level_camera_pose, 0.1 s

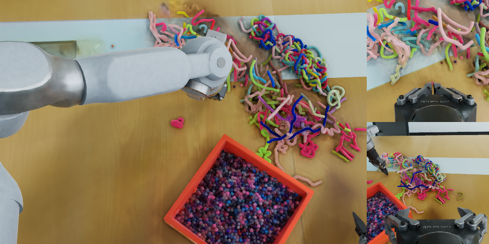R 373 840 143, -14 60 79, 99 2 16, 102. L 60 996 448, 9 97 23, 94 -1 -33, 5. Camera 1009, 0 94 35, 100 0 0
R593710286486560579599502516102 L515749362509597523594499467005

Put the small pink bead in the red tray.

L515747361509597522593499464000
